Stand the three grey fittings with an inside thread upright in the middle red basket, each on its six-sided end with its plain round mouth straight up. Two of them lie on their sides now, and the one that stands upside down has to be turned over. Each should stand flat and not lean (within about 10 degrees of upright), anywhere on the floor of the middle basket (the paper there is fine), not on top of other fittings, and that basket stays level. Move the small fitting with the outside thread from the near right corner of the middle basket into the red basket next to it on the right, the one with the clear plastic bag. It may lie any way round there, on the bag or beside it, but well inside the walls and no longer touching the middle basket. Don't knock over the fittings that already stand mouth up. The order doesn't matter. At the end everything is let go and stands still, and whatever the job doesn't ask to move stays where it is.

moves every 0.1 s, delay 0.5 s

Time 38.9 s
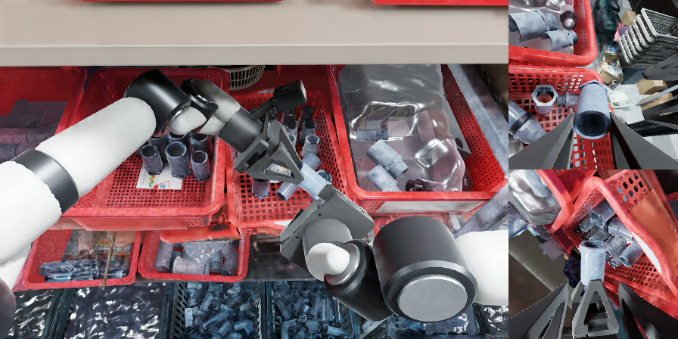C554 R524612316502552585439568459049e604554261 L519616329577557473490469406033e447561262

R505505513497498516500 L480493494517506510490
R507507514498498517500 L486494500516506510490
R508509513498498517500 L489494504515507511490
R510509510498498518500e513506484 L494497509514508512490
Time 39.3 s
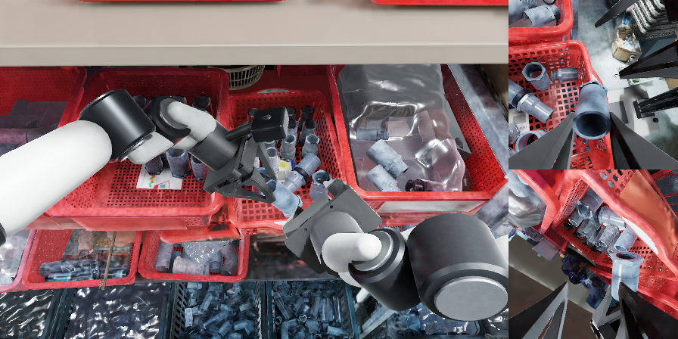C554 R523610317489556582428553454049e610555257 L508616321569570483484491402033e437555251

R511509508498498518500e511504483 L498499510514508512490
R514510503499497517500 L503504511513509512490e503501506
R514509500500497518500 L508508509512511512490e505504510
R516512494499498518500 L512515508509511513490
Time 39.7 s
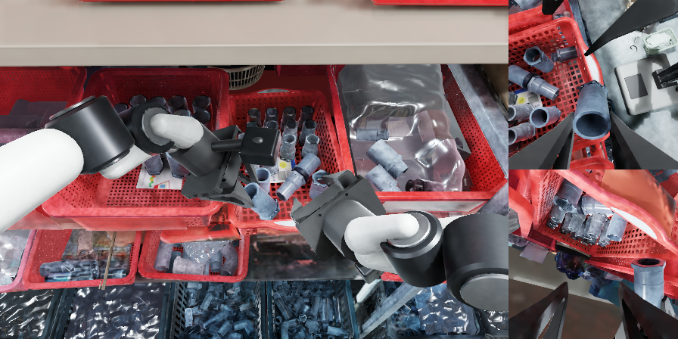C554 R522612320470555578421532448049e616557251 L501615320557582494475510404033e435550243

R517511492499498518500 L512522506507512514490
R517509489499498518500 L515524503504513514490
R517509487500498518500e505502486 L515522503503513514490
R517508484500498518500e504501487 L515520503500514514490
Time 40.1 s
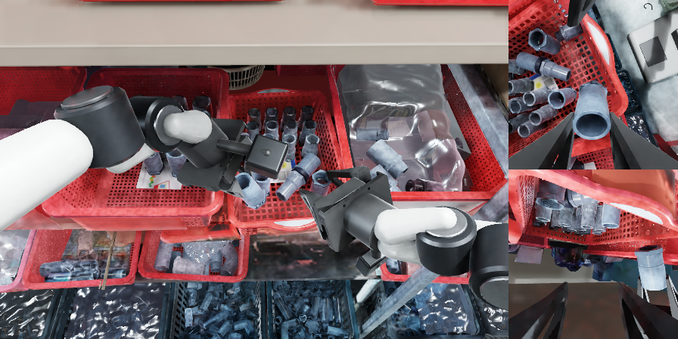C554 R525612323452545576418509443049e621560245 L499615325541591506462523410033e436548244

R517505483501498517500 L515517504498515514490
R516499484502499517500 L512511508496513513490
R515505483500499514500 L510506508495511511490e519513521
R513507486499500511500 L508503508496509509490e515512517
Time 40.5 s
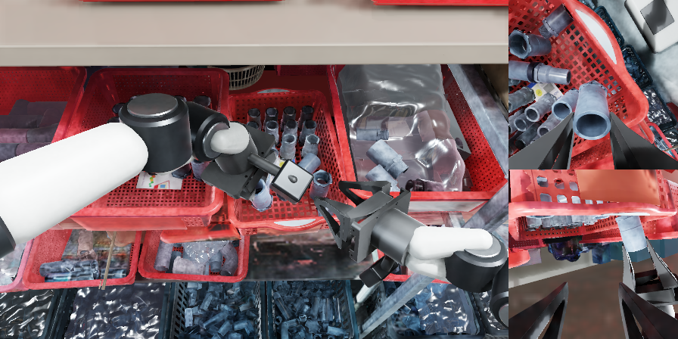C554 R530614320438530573422486439049e625564238 L503624327524597509444521420033e441550251

R511504489499500508500 L505507502498505504490
R508504490499500506500 L502510499
R508503493499501505500 L500509499
R507503493499500505500 L499508499
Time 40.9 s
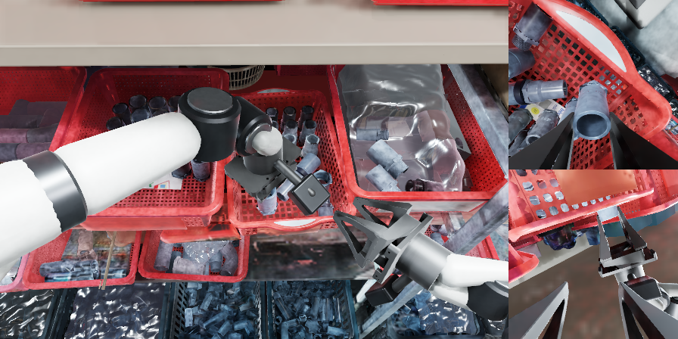C554 R535614313430512571430468436049e627565234 L508629330506600503427506431033e449553260

R507503493499500505500 L499508499
R507503493499501505500 L499508500
R506504494499501504500 L500508500
R504504496e498497501 L500506500
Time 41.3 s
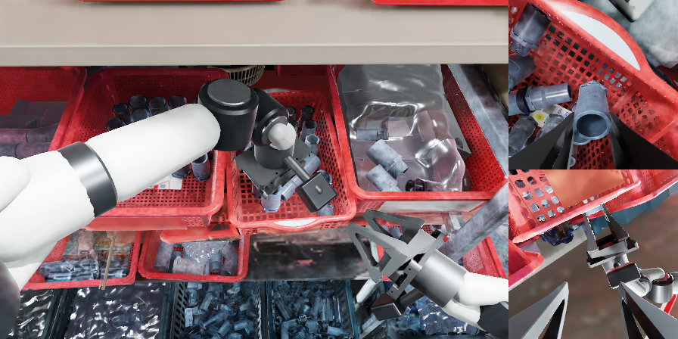C554 R539614309429504570435460436049e627566232 L509631332501600501423501436033e452556264

R503503498e498497502 L500504499
L500502500
R499496501
hold
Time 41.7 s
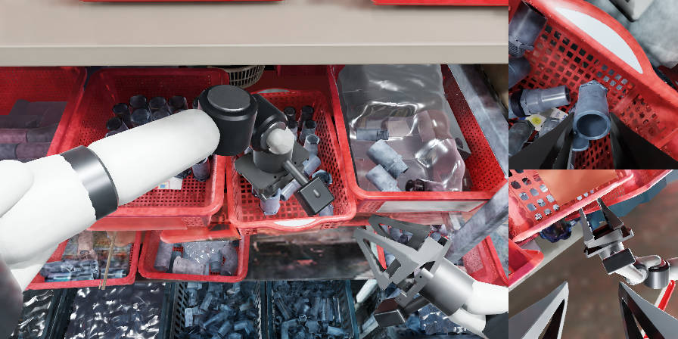C554 R540614307428499570438456435049e628567231 L509633331501600501423501436033e452557264

hold
hold
hold
hold
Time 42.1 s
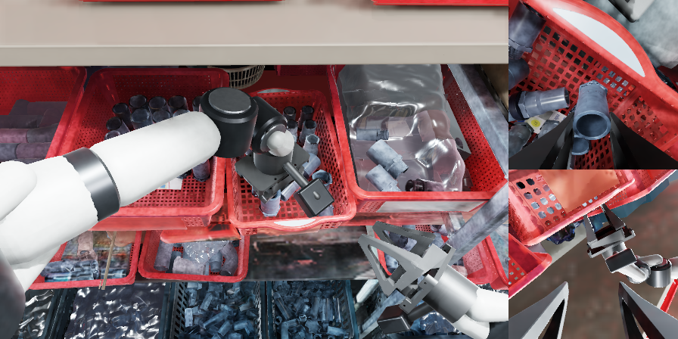C554 R542616306429501570437454437049e627566231 L509634331501600500423501436033e452557264

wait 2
L499503500
L499506500
L499508500
L500508499499500501490
L501507499
L501507500
L499507500
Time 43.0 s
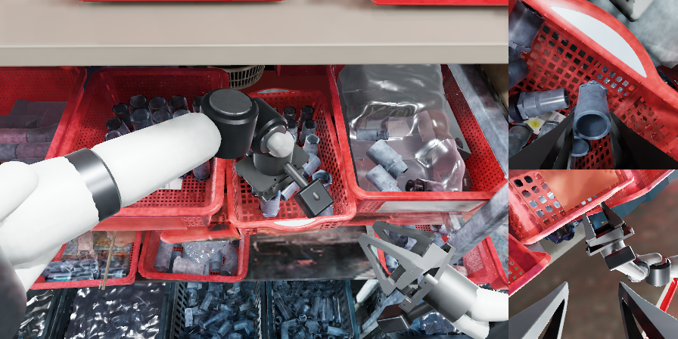C554 R542616306429500570437454437049e627566231 L509635331501600501423501436033e452558265

L500500500
L500500500
hold
hold
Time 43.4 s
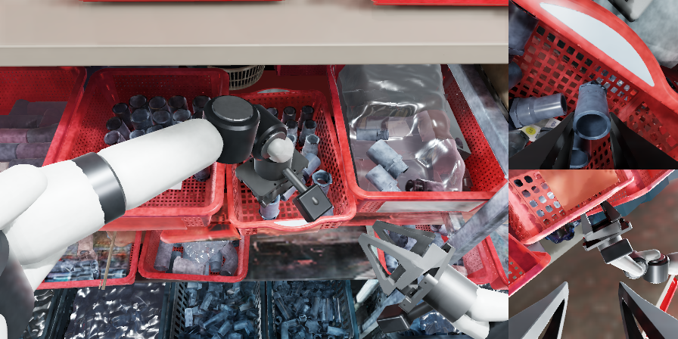C554 R542616306429500570437454437049e627566231 L509638331500600500423500436033e452559265

L500500499500500500514
L500500499500500500513
L499500499500500500512
hold
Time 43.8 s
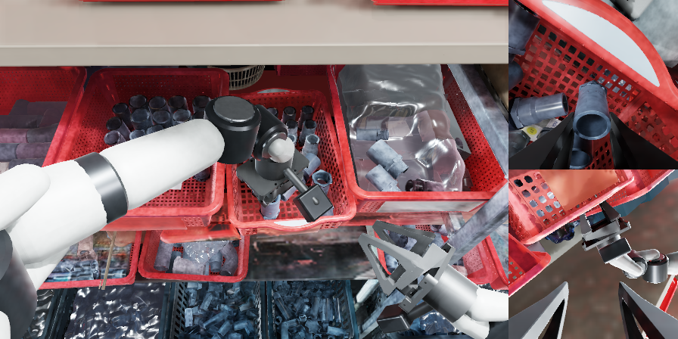C554 R542616306429500570437454437049e627566231 L509638332500600500423500436033e453559266

hold
hold
hold
hold
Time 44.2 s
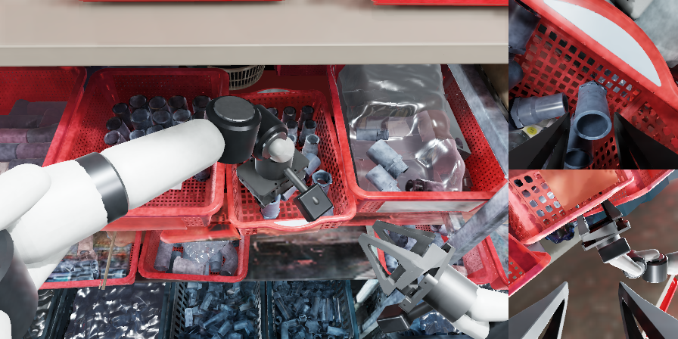C554 R542616306429500570437454437049e627566231 L509638332500600500423500436043e453559266

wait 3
L500495500
L500491500
L500485501
L499480501
L503482496503503498500
L506488490505505496500
L510493489505509494500
L510496492504511494500
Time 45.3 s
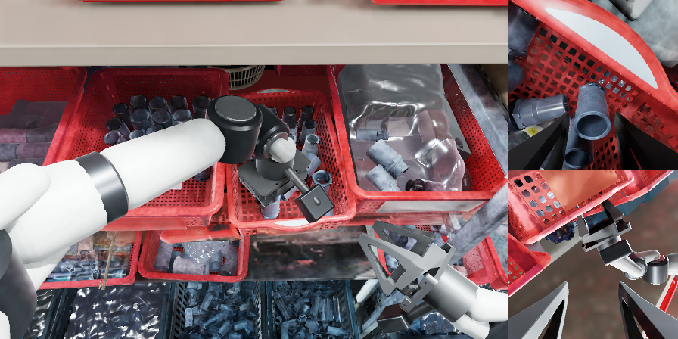C554 R542616306429500570437454437049e627566231 L510637331500600500423500437044e452559265

L512497497503512493495
L515498499502514492495
L517501501502515491492e497517506
L517504504501516491500e500521509
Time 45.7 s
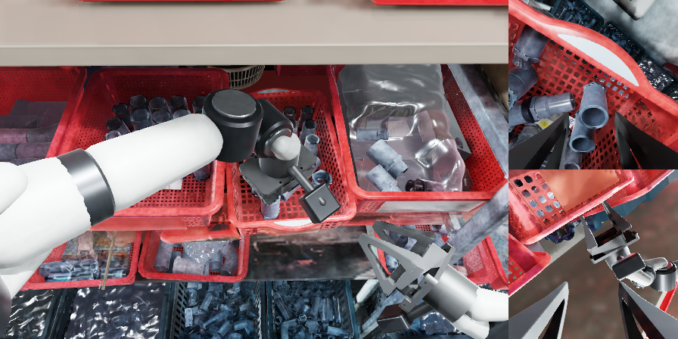C554 R542616306429500570437454437049e627566231 L512631328504600504420505441044e451556263

L517510502500516491500
L519512503500517492500
L520510502500516492500
L517509502500513493500
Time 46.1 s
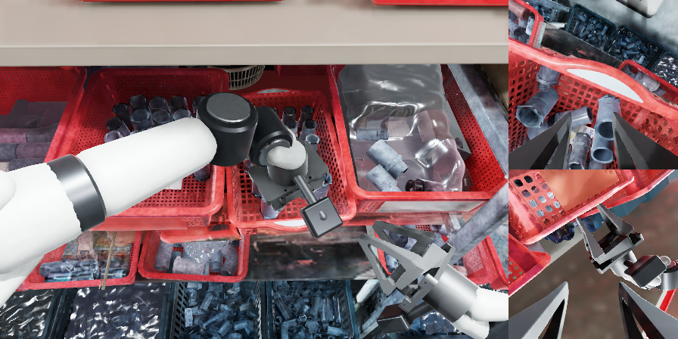C554 R542616306429500570437454437049e627566231 L518630326514599506411516458038e449557262

L513508500499510494500
L508505501499506496500
L507503501500505497500e504513504
L507503501501506497500
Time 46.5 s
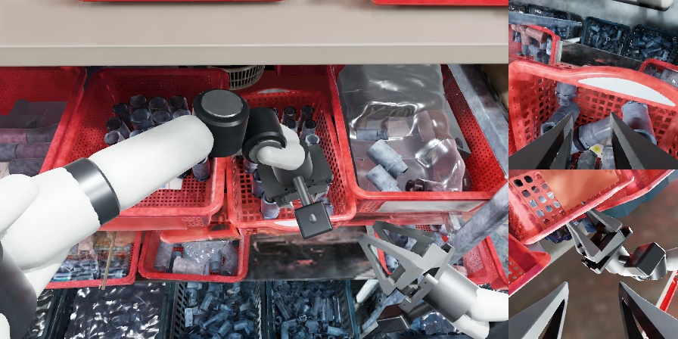C554 R542616306429500570437454437049e627566231 L524633328526596503406526479035e450565266

L507506499500506497500
L507507499499506497500
L508504501499506496500
L507502501500505497500
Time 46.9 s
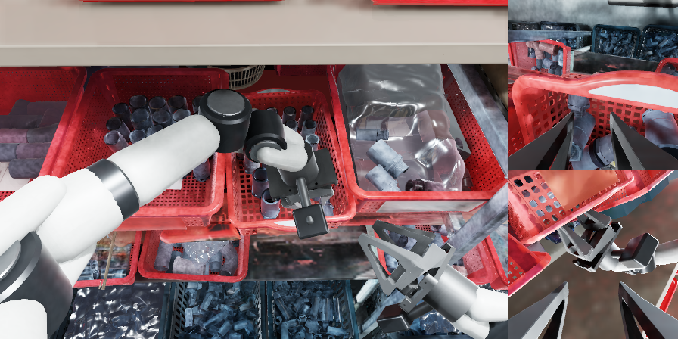C554 R542616306429500570437454437049e627566231 L528636328532595499406532490035e453570269

L504502500500502498500
L502500500
hold
L501499502
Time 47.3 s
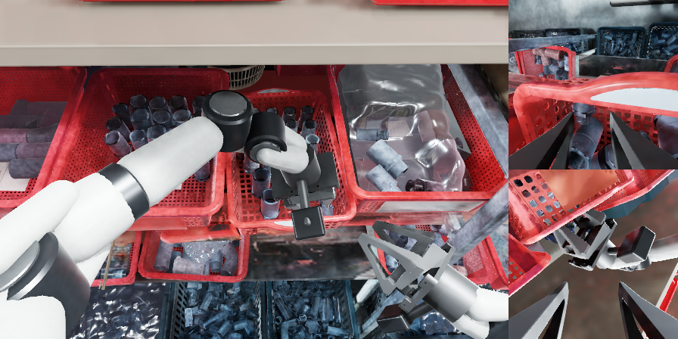C554 R542616306429500570437454437049e627566231 L530638328535593496406535498035e455574271

L501499502
hold
hold
hold
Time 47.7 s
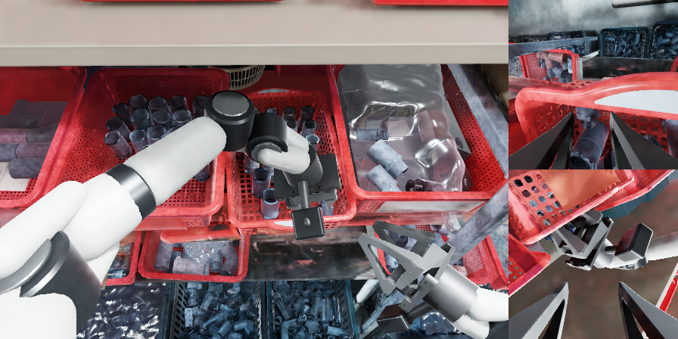C554 R542616306429500570437454437049e627566231 L531638328537593495407537501035e456575272

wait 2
R499501500498499501500 L498498501499496500500
R498501499496499501500 L497497502497492500500
R497501499493499501500 L495496502495487501500
R496500498492498502500 L490496503495485503500
R497501499491498502500 L490495503495484503500
R497502499490499502500 L490495503495483503500
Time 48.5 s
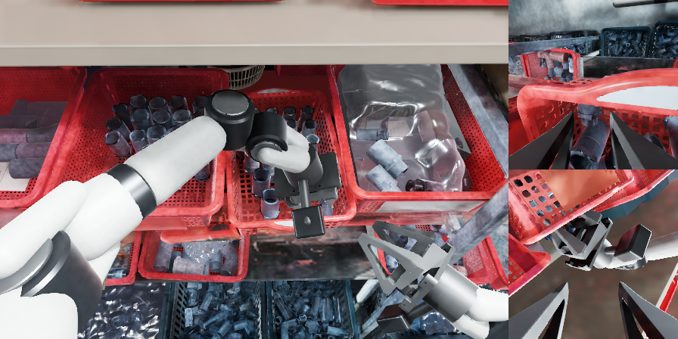C554 R542615306429500570438454437049e627566231 L532638328537593495407538500035e456575272

R495500498490498502500 L491497502494482503500
R495501497490498502500 L491498502494482503500e490498494
R496501498490498502500 L492498502494482503500e490499494
R495501497489498503500 L493499501493482502500
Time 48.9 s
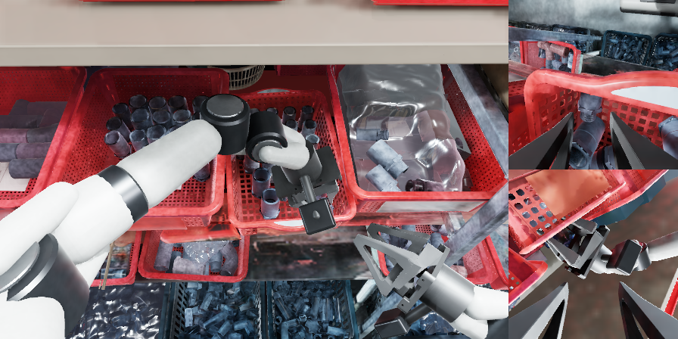C554 R540616305427504568440447440049e627565231 L531637329539592496409538481035e454574270

R495500497489498503500 L493501500493481503500
R495501496488498502500 L494502499493481503500
R495501497488498502500 L496498499494482502500
R495500497489498503500 L496498500495482502500
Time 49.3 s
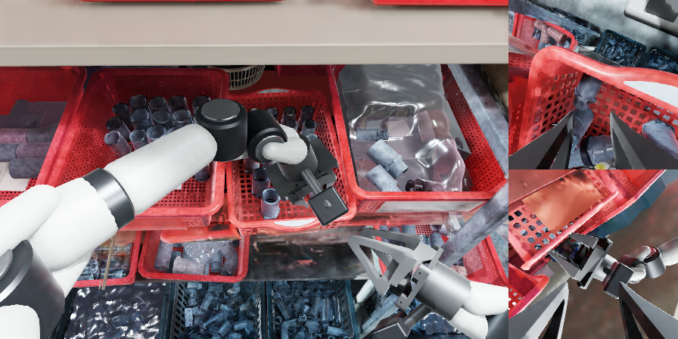C554 R538617305425512565443437447049e627564230 L529635331538593498416533457035e451571268

R495501496488498503500 L497500500495481502500
R495501496488498502500 L499500500495481501500e499502500
R494500496488497502500 L500500500495482501500e499504500
R495500496488498503500 L501501499495482501500
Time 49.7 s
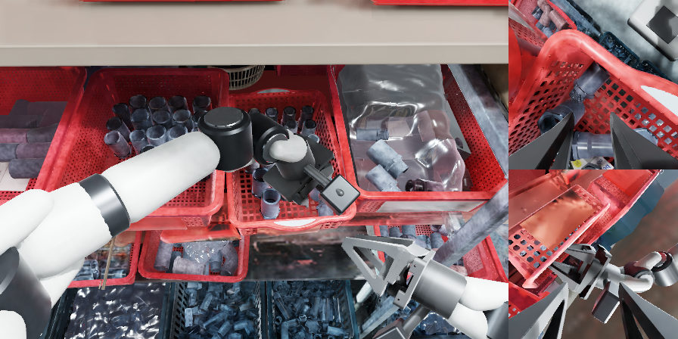C554 R535618303423520560447427456049e627562230 L528636332536593499431527433035e449570267

R495501496488498503500 L499503498496481501500
R495501495488498502500e497494503 L502500496497481500500
R495500496489497502500e497494504 L502501494497482500500
R496501496489497502500 L501501496497482500500
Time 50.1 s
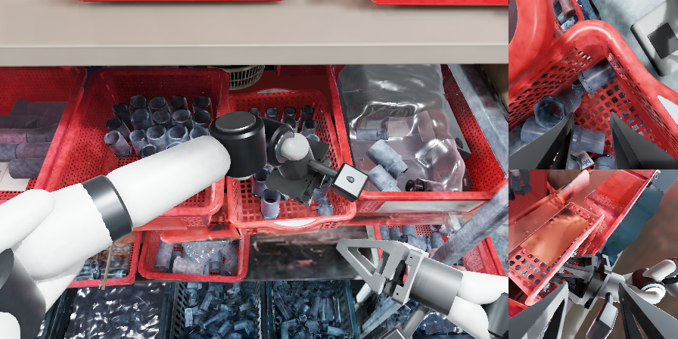C554 R533619302420526554451419468049e627561230 L527635332534594503450520416035e449569266

R495502496488498502500 L505501496499483500500
R495501497489498502500 L509501496500483500500
R497500498492498502500 L513502495500488499500
R499501498495499501500 L511502497500493499500e506515505
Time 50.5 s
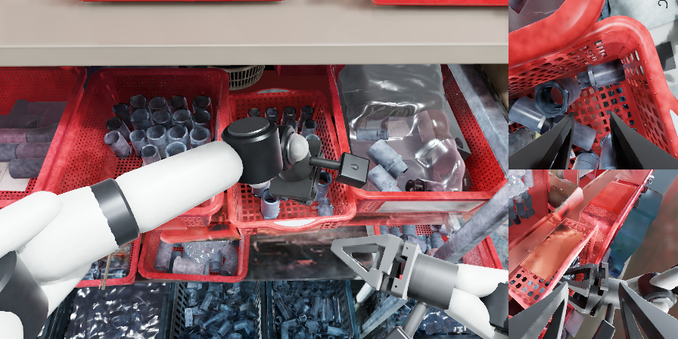C554 R531618300417531547456413480049e627559231 L526636333533594508476516404035e449570267

R499501499496500500500 L508502497500495500500
R499500499496499500500 L508503497501495500500
R499500499496499501500 L509503497501495500500
R499500500497499501500 L509502497500496500500
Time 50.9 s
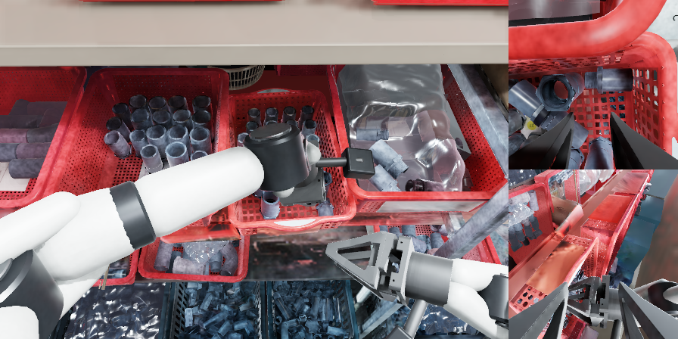C554 R529619298415535539459409492049e626559232 L528636333530594516501516401035e451572268

R500501499 L506501497
L503500497
L500500498
L499500498
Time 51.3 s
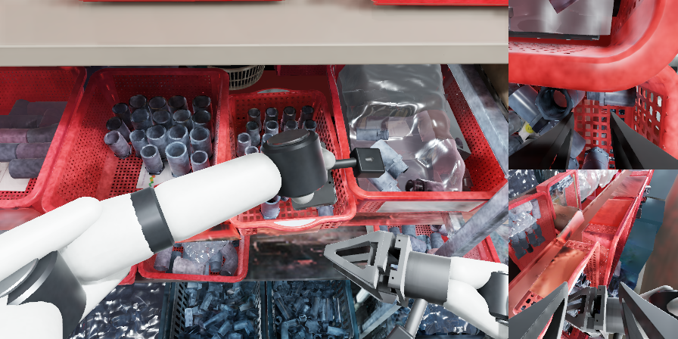C554 R528619297414537536460409497049e626559232 L531637333529594520509518402035e453577270

L499500498
L499500498
hold
hold
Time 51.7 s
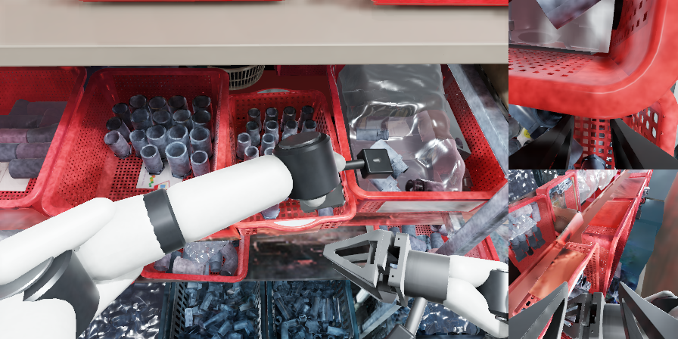C554 R528619297414537535460408498049e626559233 L533637333529594521511519402035e455578271

hold
L491498499500503501500
L484495498500507502500
L482495499501511503500
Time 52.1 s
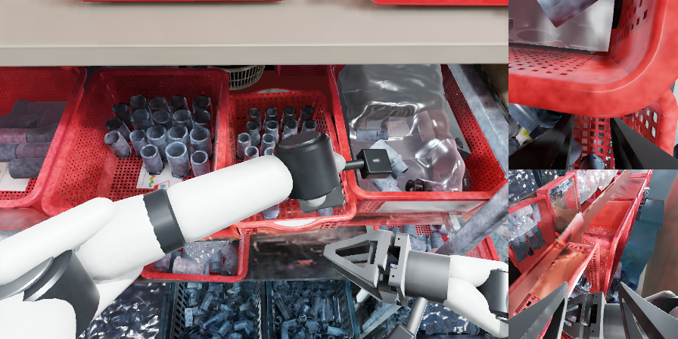C554 R528619297414537534460408498049e626559233 L533637333528594521511518402035e455578271

L484497502502513504500
L490499502502515504500
L492500503502516504500
L491501505502516504500
L492501504502516504500
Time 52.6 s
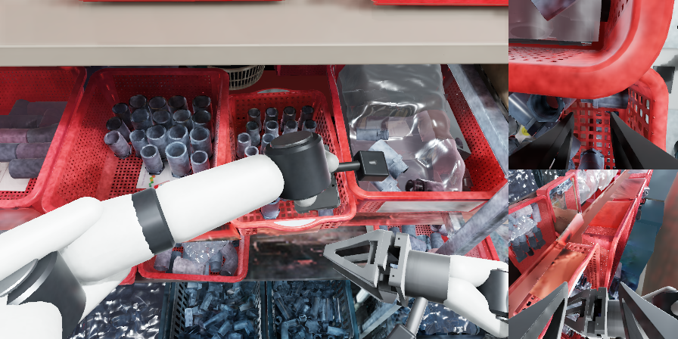C554 R528619297414537534460408498049e626559233 L530636332529594518505517402035e453575269

L493500503503517505500
L494500503503518505500
L494500503503518505500
L493500503503518505500
